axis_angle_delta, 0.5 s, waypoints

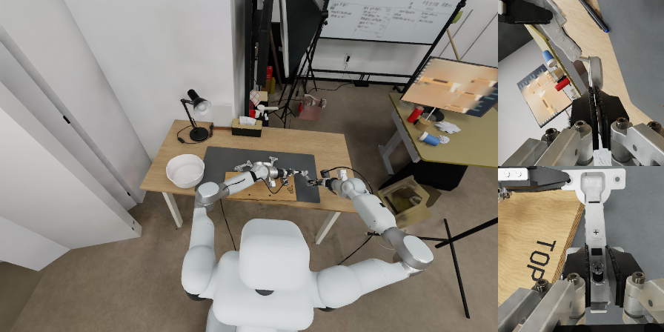R 625 -290 100, 53 47 -71, 36 -88 -31, 16. L 684 -232 108, 36 -87 -32, 34 45 -83, 2. Camera -124 51 1162, 62 3 -79, 7 -100 2

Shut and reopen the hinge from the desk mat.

right position: 0.0 0.0 -0.1; rotation: -0.50 -0.19 -0.84 0.2; gripper: 0.0
left position: 0.3 0.4 -1.0; rotation: -0.38 0.87 0.32 28.5; gripper: 0.0
